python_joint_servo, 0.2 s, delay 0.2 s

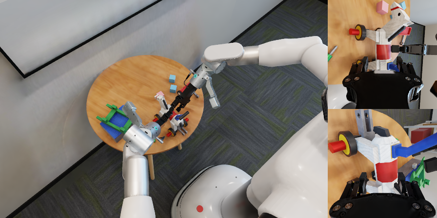R joints 72 29 -93 -67 -30 -45 18, 473 0 96, 1 71 -70, 6 70 71, 51. L joints -36 48 50 -95 -126 39 28, 449 81 124, 29 -67 -68, 2 -71 70, 57. Camera 134 358 932, 38 -33 -86, -64 -77 0
right.servo_j([1.261, 0.514, -1.616, -1.174, -0.529, -0.782, 0.313])
right.gripper.move(0.051)
left.servo_j([-0.627, 0.844, 0.869, -1.664, -2.197, 0.684, 0.495])
left.gripper.move(0.057)

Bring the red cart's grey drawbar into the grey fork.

right.servo_j([1.256, 0.666, -1.597, -1.438, -0.222, -0.206, 0.661])
left.servo_j([-0.637, 0.734, 0.908, -1.566, -2.122, 0.666, 0.464])
left.gripper.move(0.058)
